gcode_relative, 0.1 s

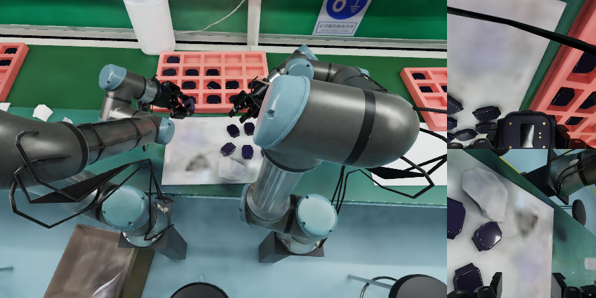R 365 -39 138, -31 68 -66, -12 66 74, 56. L 403 137 146, 28 -60 -75, 94 32 10, 61. Camera -185 -14 930, 47 2 -88, 4 -100 0

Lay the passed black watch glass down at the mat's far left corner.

T1 G91 G1 X-3.5 Y-2.2 Z-3.6 A-2.3 B-0.6 C-0.5 S56.3
T2 G91 G1 X-0.3 Y3.2 Z-4.3 A2.1 B0.7 C-0.6 S21.0
